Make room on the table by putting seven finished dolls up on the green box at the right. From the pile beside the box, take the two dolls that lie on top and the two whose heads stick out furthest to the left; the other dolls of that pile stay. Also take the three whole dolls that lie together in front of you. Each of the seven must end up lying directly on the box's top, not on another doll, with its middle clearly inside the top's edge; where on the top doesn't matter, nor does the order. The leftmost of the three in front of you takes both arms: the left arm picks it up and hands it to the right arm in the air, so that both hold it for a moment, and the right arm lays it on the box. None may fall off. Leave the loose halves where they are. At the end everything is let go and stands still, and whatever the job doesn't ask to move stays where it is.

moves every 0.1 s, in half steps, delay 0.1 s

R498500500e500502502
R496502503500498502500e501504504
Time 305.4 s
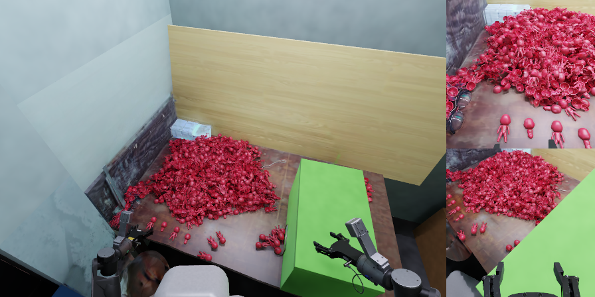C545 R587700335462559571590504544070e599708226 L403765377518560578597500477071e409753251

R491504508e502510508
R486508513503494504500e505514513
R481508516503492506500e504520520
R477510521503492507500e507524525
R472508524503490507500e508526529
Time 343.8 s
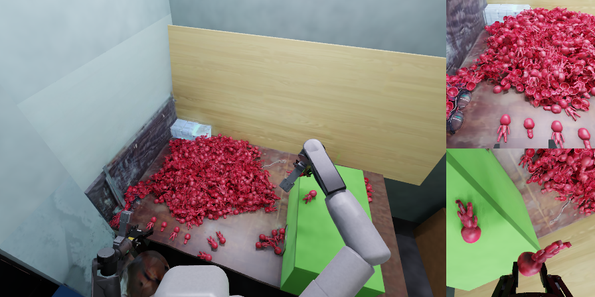C545 R590704413520589542432482571028e590652308 L403765377518560578597500477071e409753251

R641610473496504501490e554562475
R569560479e526532487
R515518493
hold
hold
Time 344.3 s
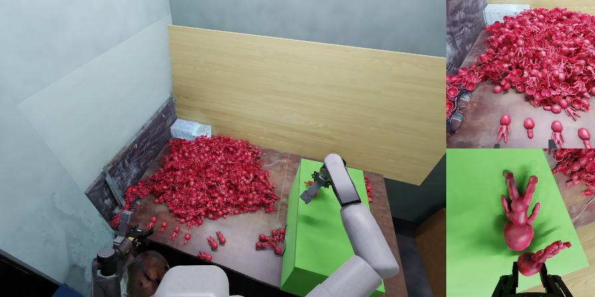C545 R612719410521589541433482572028e598661304 L403765377518560578597500477071e409753251

hold
R500502500500500498525
R500502500500500498525
R498502500500500500522
R500500500500500500506
hold
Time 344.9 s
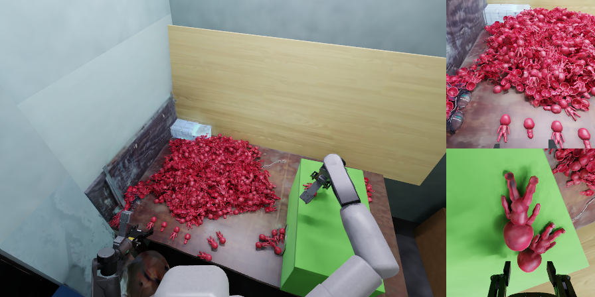C545 R612719410521589541433483572051e598661304 L403765377518560578597500477071e409753251

hold
hold
R497486494
R494472489
R480450492
R467438496
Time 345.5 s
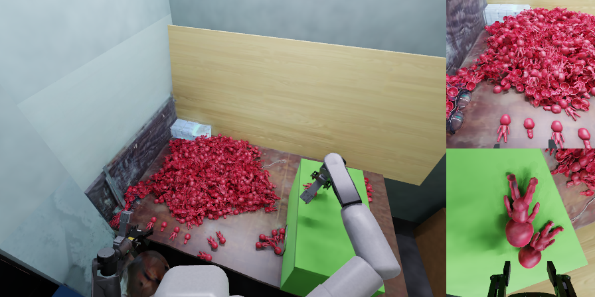C545 R611717409521589540433483573052e598660304 L403765377518560578597500477071e409753251

R437432512
R417432524
R412434527
R417438526
R435452521
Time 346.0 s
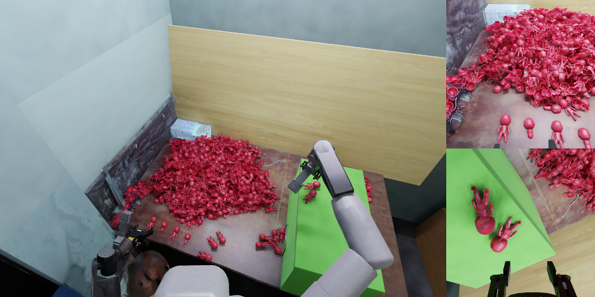C545 R594702412521589540433483573052e592653307 L403765377518560578597500477071e409753251

R450464518
R477482508
R491492504
hold
hold
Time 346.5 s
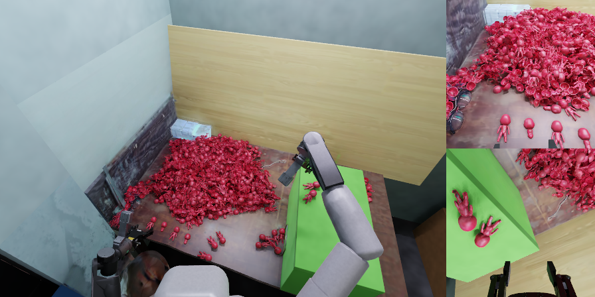C545 R586696415521589541433482572052e586650311 L403765377518560578597500477071e409753251

R498504500e498500502
R490518502498502500500e497504507
R480538504496504499500e492508514
R468560504493506497500e489512518
R458576504493508495500e486516523
R451594501493510495500e485522527
R446608496493510493500e481526530
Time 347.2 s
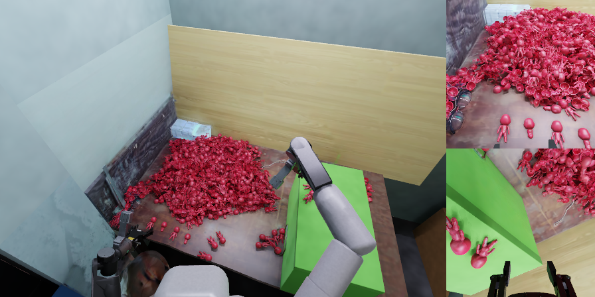C545 R580708416525590536438486577052e583653315 L403765377518560578597500477071e409753251

R443622489493510493500e480530532
R439630479492512491500e476534535
R439638469492512489500e475540537
R435644460492510491500e473546538
R435644449492508491500e474548536
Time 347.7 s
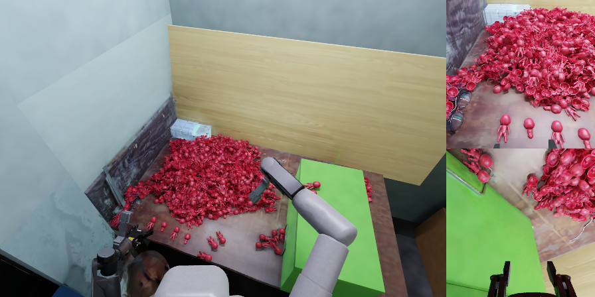C545 R566738412535589528448493585052e578661323 L403765377518560578597500477071e409753251

R439640438494508491500e473552532
R440634430496508491500e473552530
R442628422496506491500e473554528
R445618415497504493500e474554523
R450608412497504494500e477554519
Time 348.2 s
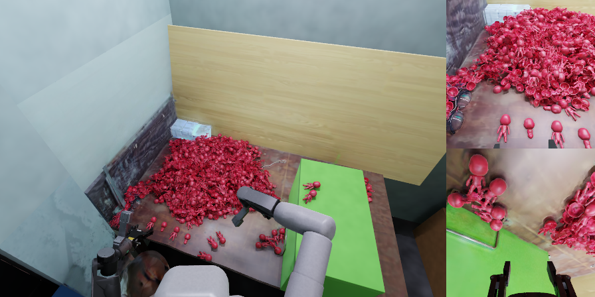C545 R553770396545587523457499590052e572673331 L403765377518560578597500477071e409753251

R455596413499502494500e477552517
R459582416499502494500e478548512
R464570419e481544510
R470556430500500498500e485538507
R477542443500500498500e487530505
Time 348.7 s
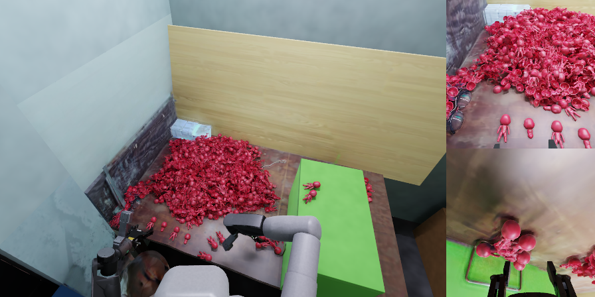C545 R543790376549584521460500592052e567685334 L403765377518560578597500477071e409753251

R483530456e489524504
R489518476e494514501
R494508491e496508501
hold
hold
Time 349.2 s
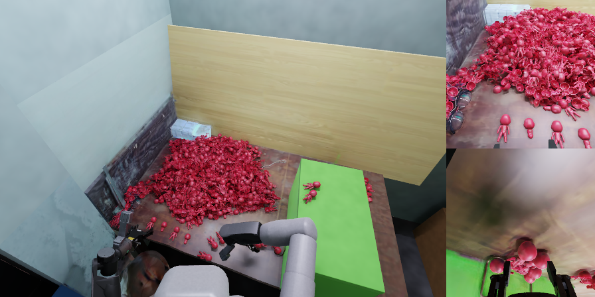C545 R541796369550584520461501592052e565689334 L403765377518560578597500477071e409753251

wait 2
R509520504e502514500
R531556512e507538495
R543566510e511546492
R535540499e507528495
R514514497
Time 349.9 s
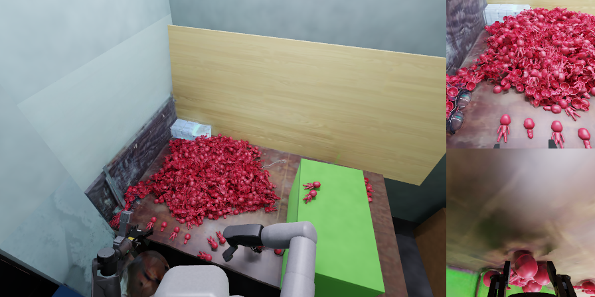C545 R545804371550584521460501591052e566694334 L403765377518560578597500477071e409753251

R504502501
hold
hold
hold
R502500500500502500460
R502500500500502500460
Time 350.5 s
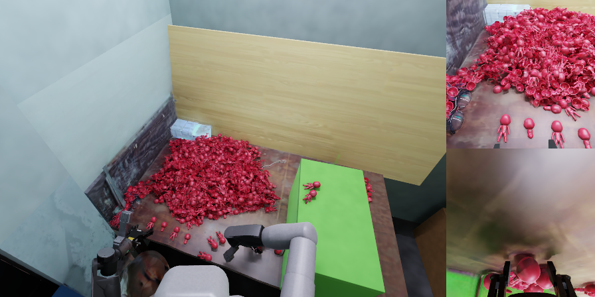C545 R546805371550584521460501592046e567695333 L403765377518560578597500477071e409753251

R502500500500502498460
R502500500500500500471
R500500498500500500471
R498500498500500500472
R489482498
